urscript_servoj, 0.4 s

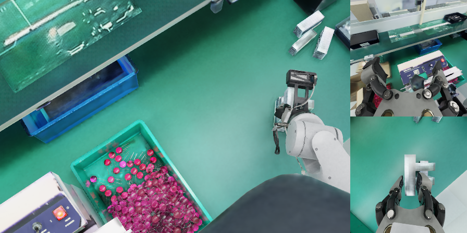R joints -110 -82 106 -128 -83 37 64, 288 -430 111, 44 -43 -79, -70 -71 0, 34. L joints 90 -55 -154 -122 1 -29 -80, 354 453 505, 90 -34 -26, -36 -93 -1, 121. Camera 199 25 1060, 25 -18 -95, -59 -81 0
servoj([-1.9260, -1.4243, 1.8484, -2.2262, -1.4410, 0.6528, 1.1179]) # right
rq_move(183) # right
servoj([1.5744, -0.9635, -2.6885, -2.1212, 0.0236, -0.5055, -1.4013]) # left
rq_move(0) # left

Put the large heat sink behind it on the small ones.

servoj([-1.9124, -1.4424, 1.8677, -2.2589, -1.4776, 0.6239, 1.1724]) # right
